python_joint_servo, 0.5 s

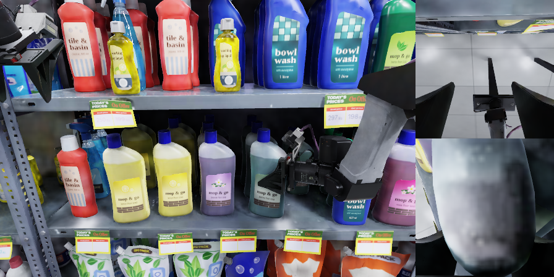R joints 8 129 50 69 -51 -7, 444 -135 -257, 51 85 -11, 86 -51 -1, 58. L joints 12 85 111 -88 5 11, 270 378 25, 48 2 -88, 0 -100 -2, 87. Camera -143 5 76, 94 5 -33, 4 -100 -2
right.servo_j([0.143, 2.243, 0.869, 1.206, -0.882, -0.114])
right.gripper.move(0.058)
left.servo_j([0.207, 1.481, 1.944, -1.539, 0.081, 0.189])
left.gripper.move(0.087)

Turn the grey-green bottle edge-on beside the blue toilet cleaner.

right.servo_j([0.192, 2.130, 0.707, 1.350, -0.545, -0.052])
right.gripper.move(0.017)
